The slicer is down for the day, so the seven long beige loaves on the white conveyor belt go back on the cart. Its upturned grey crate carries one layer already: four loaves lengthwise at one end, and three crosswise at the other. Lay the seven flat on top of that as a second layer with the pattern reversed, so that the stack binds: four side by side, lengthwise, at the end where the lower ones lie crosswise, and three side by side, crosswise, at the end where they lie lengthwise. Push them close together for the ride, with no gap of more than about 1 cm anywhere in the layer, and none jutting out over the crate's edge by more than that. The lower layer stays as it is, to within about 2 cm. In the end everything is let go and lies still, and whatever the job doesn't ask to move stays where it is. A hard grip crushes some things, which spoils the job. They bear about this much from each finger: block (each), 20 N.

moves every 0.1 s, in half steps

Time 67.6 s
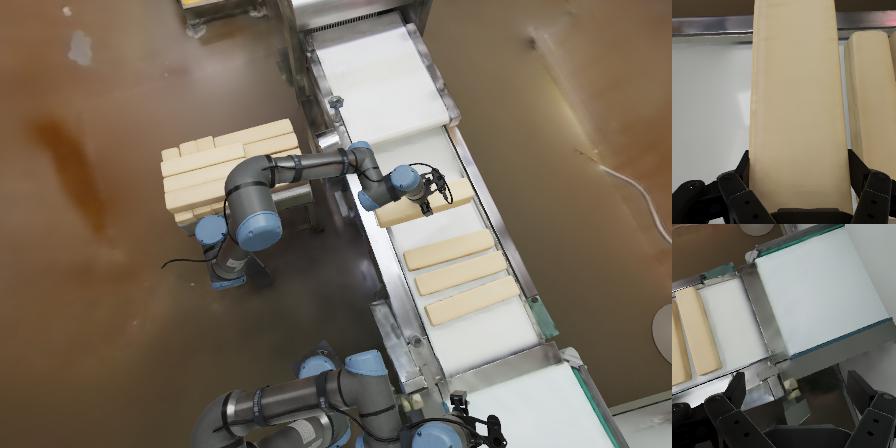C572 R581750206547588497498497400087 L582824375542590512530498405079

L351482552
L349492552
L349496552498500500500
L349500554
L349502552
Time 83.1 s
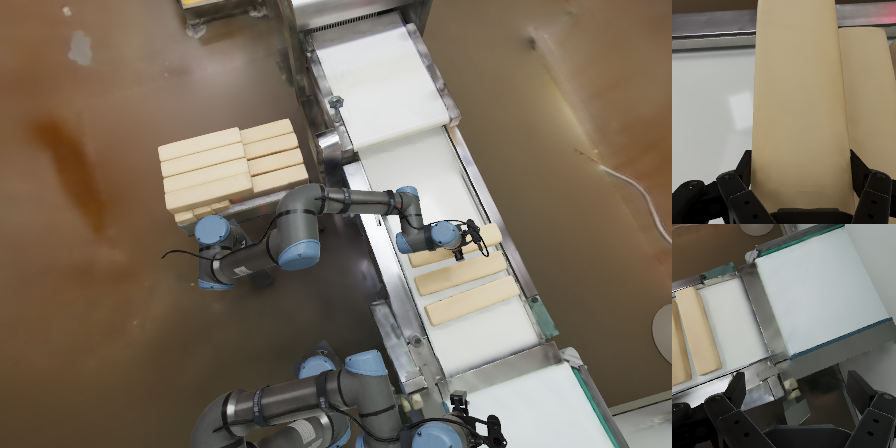C572 R581750206547588497498497400087 L615848340541590513529500404079

L502490500
L502494500
hold
hold
hold
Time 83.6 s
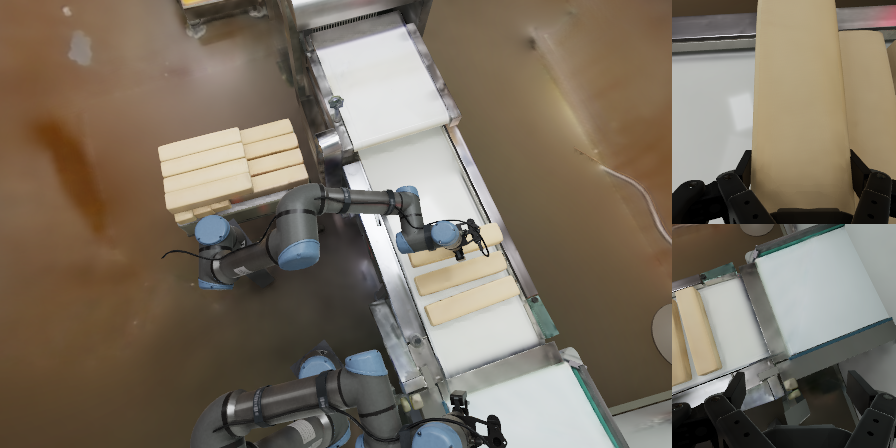C572 R581750206547588497498497400087 L615847341542590513529500404079

hold
L498484502
L498466502
L480436511500506502500
L465418519498508502500
L426412538498518500500
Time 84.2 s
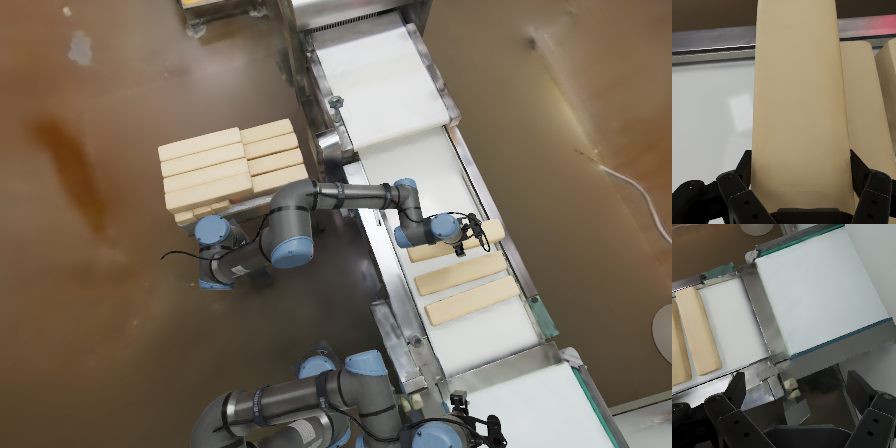C572 R581750206547588497498497400087 L611835343542590511525500403079

L402422551498522500500
L376440565500528500500
L373452569500528500500
L365472570500530500500
L365478572500530500500
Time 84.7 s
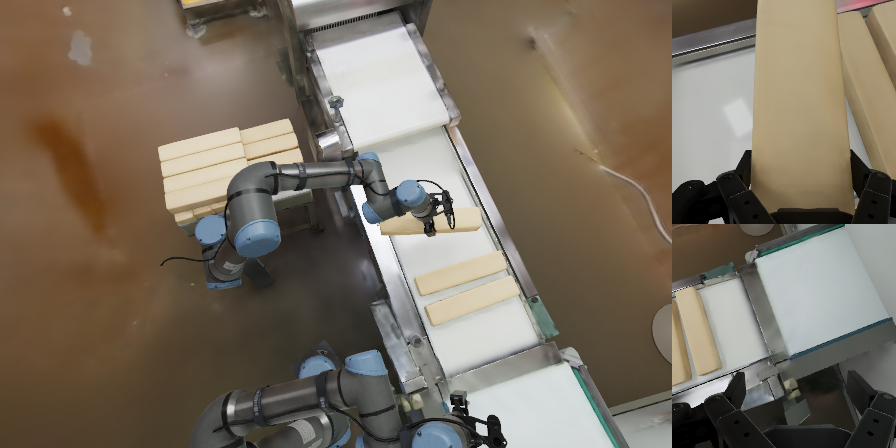C572 R581750206547588497498497400087 L584822357544590501504500400079

L361490571498530500500
L361494571498530500500
L361500571498532500500
L363500570500532500500
L361502571500532500500
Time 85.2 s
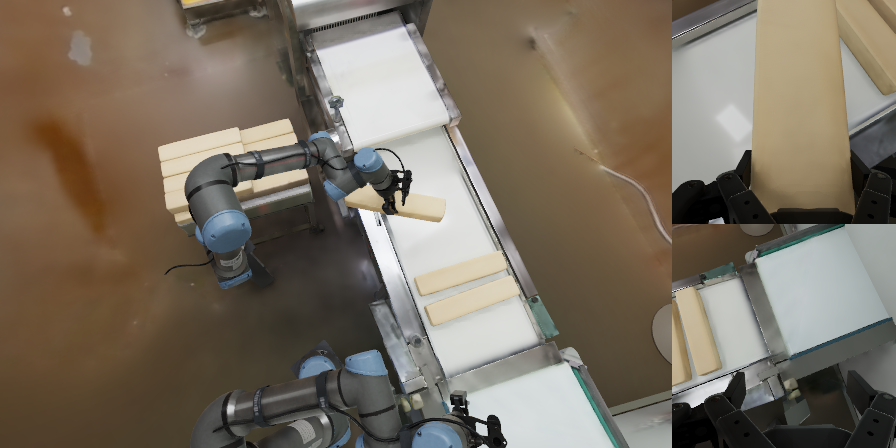C572 R581750206547588497498497400087 L553821373543590490480499402079

L361504569500530500500
L361504571498530500500
L361504569498530500500
L361502571498530500500
L361504569500530500500
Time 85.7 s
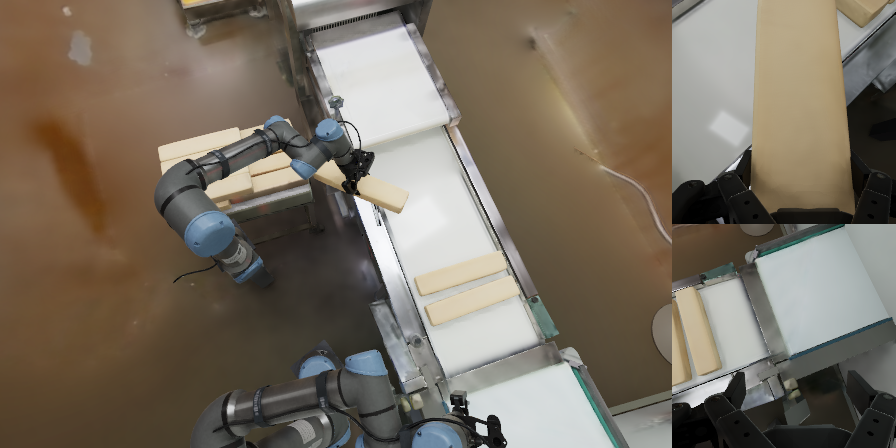C572 R581750206547588497498497400087 L522821389540589480457499410079

L361504571500530500500
L361504569498532500500
L361504569498532500500
L361504569498532500500
L363502572500530498500
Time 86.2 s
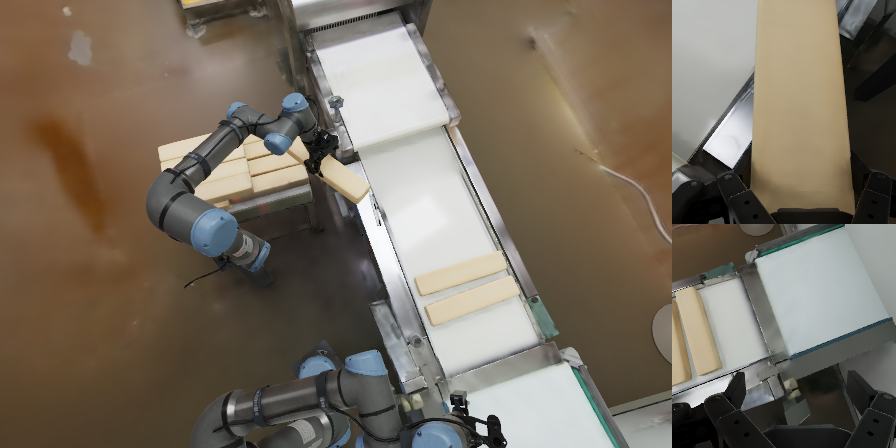C572 R581750206547588497498497400087 L491821405534589471436499423079

L363500572498530500500
L361502571498530500500
L361502571498532500500
L361504571498530500500
L363502572498530500500
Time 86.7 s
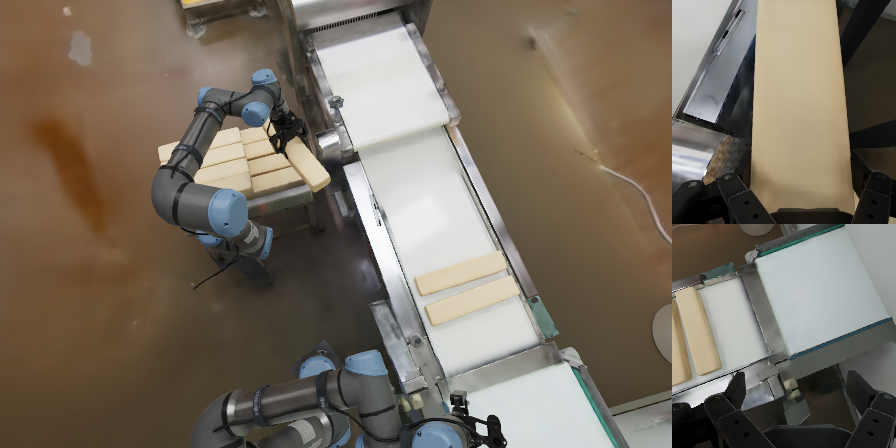C572 R581750206547588497498497400087 L460821421527589463420499440079

L361508571498530500500
L361514569498532500500
L365536568498530500500
L370552567498528500500
L387584557498524500500
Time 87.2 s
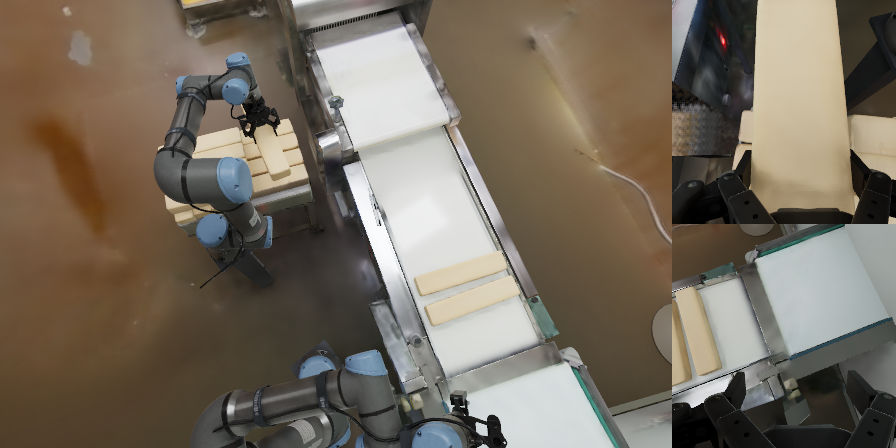C572 R581750206547588497498497400087 L429827437517589458408499460079

L400604551498522500500
L431632533498516500500
L446646523498512500500
L475650507498506500500
L486644502
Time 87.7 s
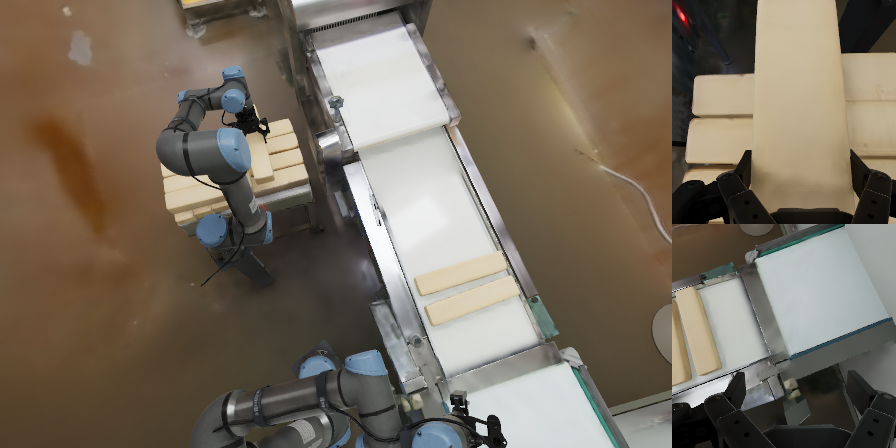C572 R581750206547588497498497400087 L416856444513589457405499470079

L499618496
L499596496
L501564494
L501550494
L501536494
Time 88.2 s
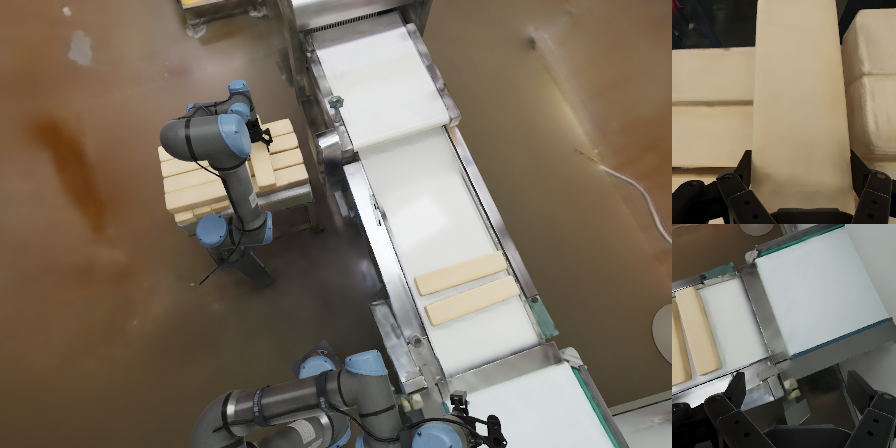C572 R581750206547588497498497400087 L416873444513589457405499470079

L501536494
L501524494
L501514494
L501504494
L501504494
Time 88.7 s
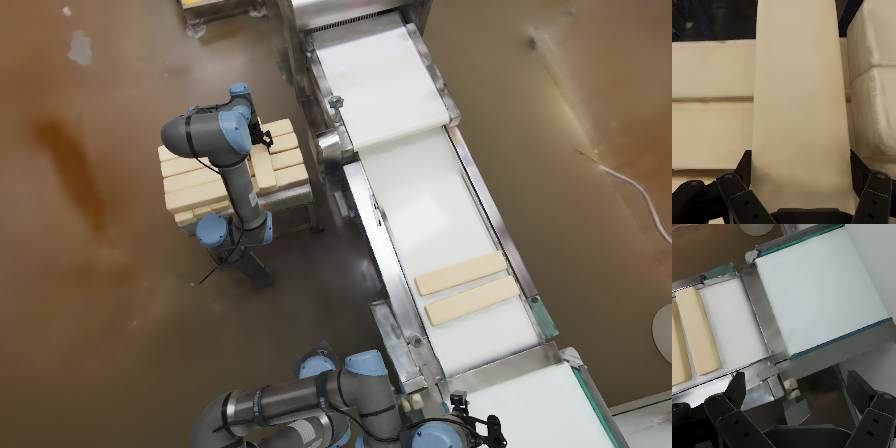C572 R581750206547588497498497400087 L416876444513589456405499470079

L501502496
hold
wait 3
L500500500498500502508
L498498500497500506508
L498490500493500521508
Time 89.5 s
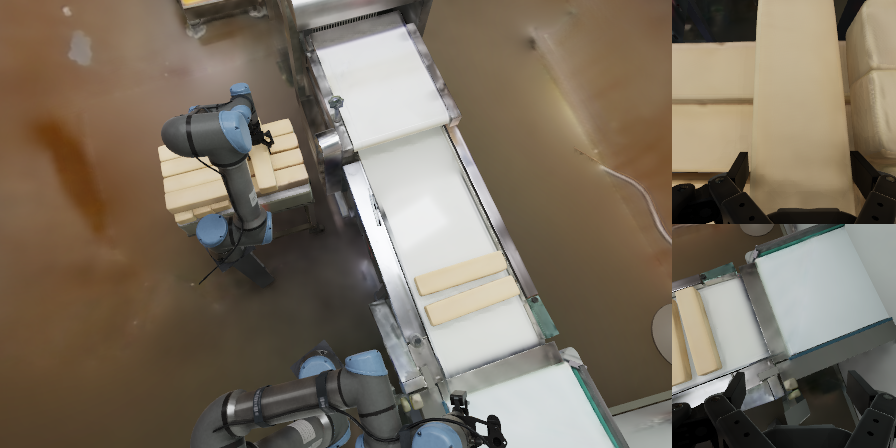C572 R581750206547588497498497400087 L416876443511588454405496470087

L498482500491500535500
L502476502485500546500
L502476502485500550500
L496480501488500541500
L486486498492502531500
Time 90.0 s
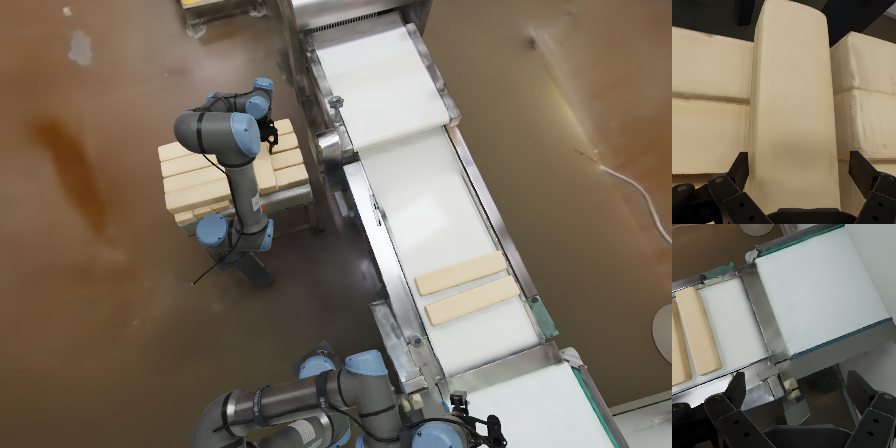C572 R581750206547588497498497400087 L415872443483582446411463472087

L475494494496500514500
L469496492497500508500
L467500489
L473498492
L484498498
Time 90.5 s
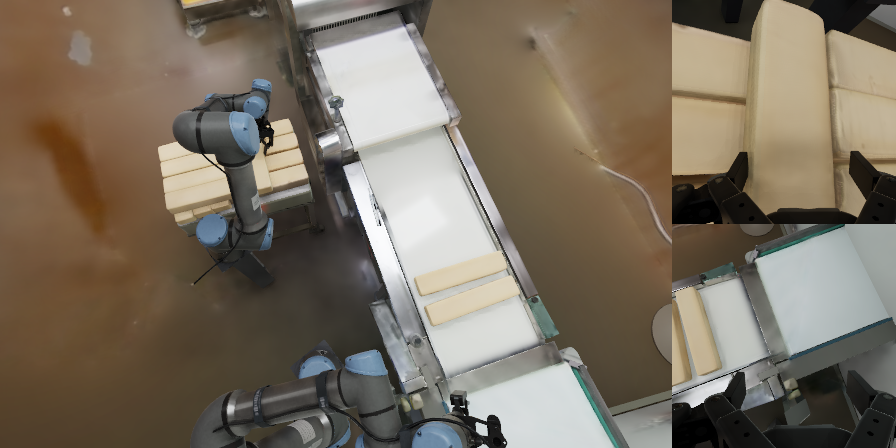C572 R581750206547588497498497400087 L409871442479580444413458473088

L492498499
L496498501
L498498500
L498498500
L498498500
L498498500
L498496500
L502492502
L508490503
L507472505
L503458505
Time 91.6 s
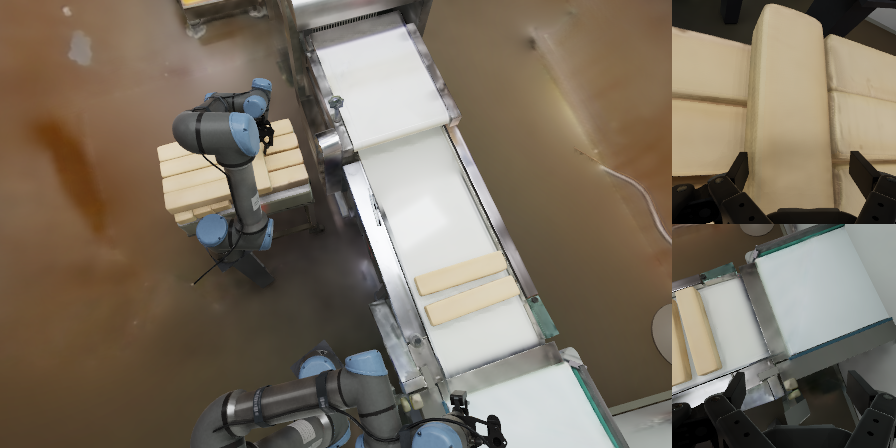C572 R581750206547588497498497400087 L410869441479580444413458473088

L502422502
L502400500502500498500
L519370495505496493500
L534358485506494489500
L565364467509486479500
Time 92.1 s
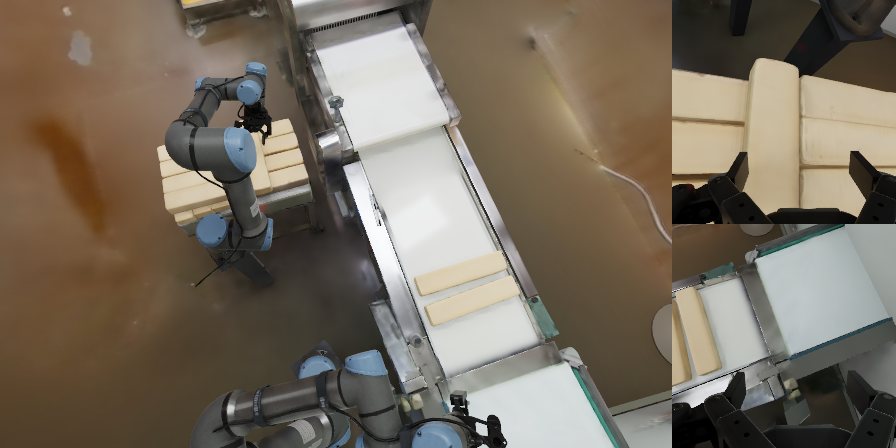C572 R581750206547588497498497400087 L413847440483581445412461471088

L587378454510482473500
L614412437515476468500
L627434429514474470500
L636466422514472472500
L640478423514472474500
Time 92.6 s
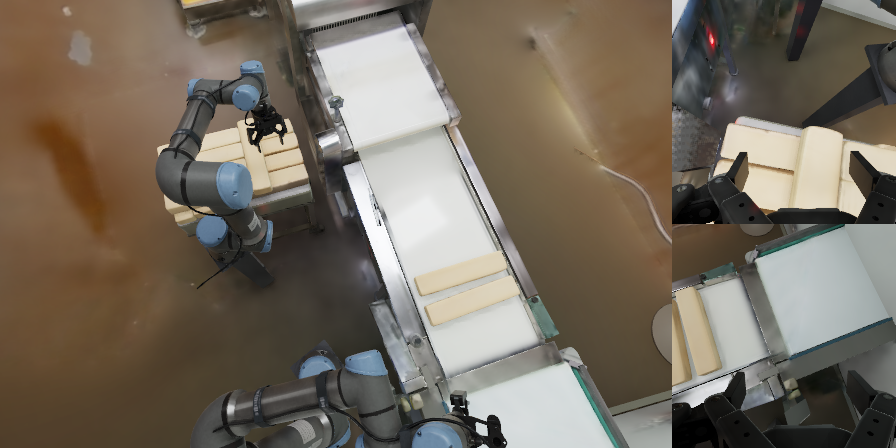C572 R581750206547588497498497400087 L437828427511587452413484453088

L640494421513472480500
L641496419510470483500
L639498418508470489500
L639498418505470491500
L639498418503472494500
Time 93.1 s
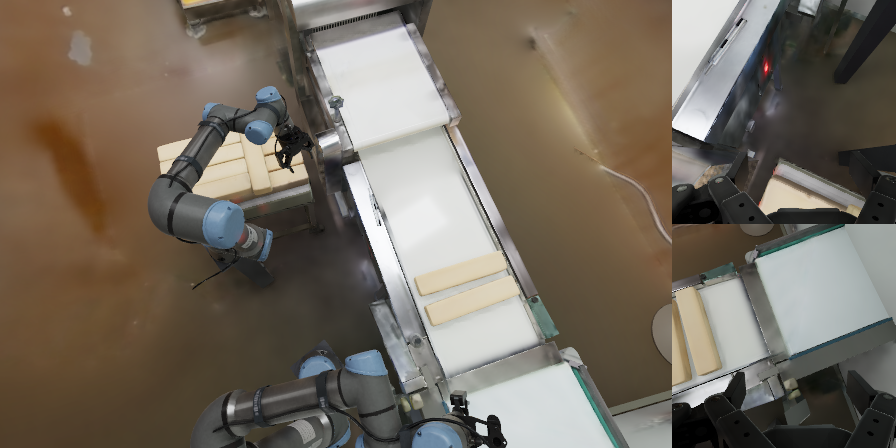C572 R581750206547588497498497400087 L471827407532588464427499432088

L639500418500472498500
L639498418500472500500
L639498418500470500500
L639500416500470498500
L639500416498472498500
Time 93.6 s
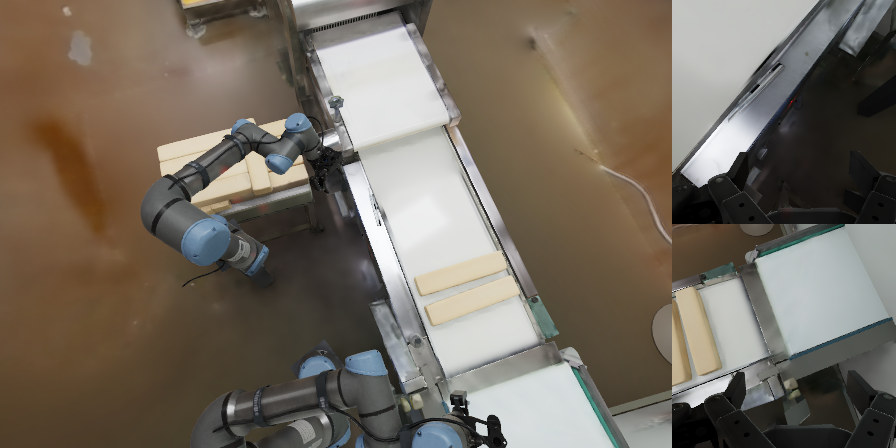C572 R581750206547588497498497400087 L503827389540587473444500417088

L639500416498472498500
L639498418498472498500
L638498420500470498500
L638498420500470500500
L639498418500470500500
